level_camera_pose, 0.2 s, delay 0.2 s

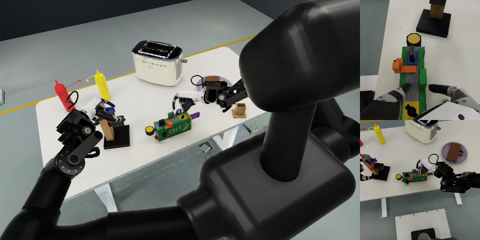R -22 694 652, -68 68 -28, -40 -2 91, 23, tips -21 118 184, -22 164 203, -34 117 152, -55 123 145, -76 129 139. L -214 557 521, 71 55 44, -57 7 82, 74, tips 19 112 169, 20 216 180, 30 145 130, 52 150 125, 74 154 119. Camera 811, 0 75 66, 100 0 0
R494673413432568472460498591023t500500500i500500500m500500500r500500500l500500500 L446639380571555544443507582074t500500500i500500500m500500500r500500500l500500500

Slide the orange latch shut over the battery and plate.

R493667406448579467443497582031t500501500i500499500 L464655393558577526459501591071
